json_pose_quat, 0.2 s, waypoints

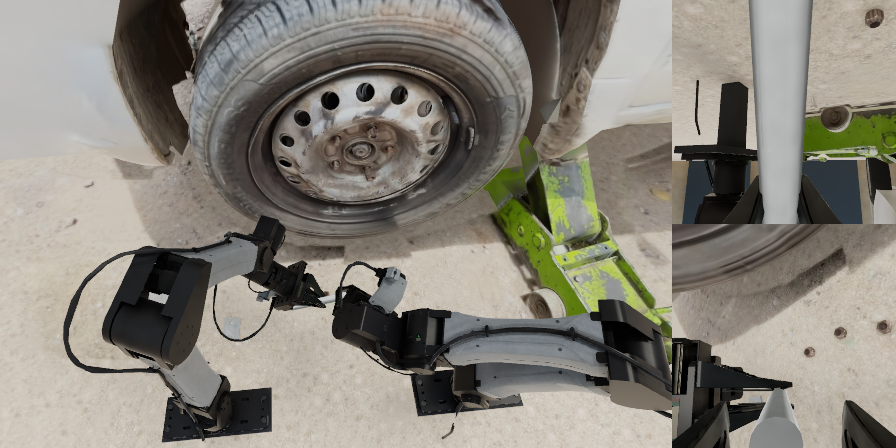R 174 -33 272, 72 29 -63, -26 -73 -64, 55. L 201 31 197, -25 -72 -65, 95 -33 -1, 16. Camera -103 7 993, 53 -3 -85, -9 -100 -2
{"right": {"position": [0.174, -0.033, 0.272], "rotation": [0.268, -0.865, 0.255, -0.338], "gripper": 0.055}, "left": {"position": [0.201, 0.031, 0.197], "rotation": [0.241, 0.737, 0.529, -0.345], "gripper": 0.016}}

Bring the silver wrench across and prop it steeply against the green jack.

{"right": {"position": [0.176, -0.026, 0.265], "rotation": [0.272, -0.871, 0.247, -0.327], "gripper": 0.051}, "left": {"gripper": 0.000}}
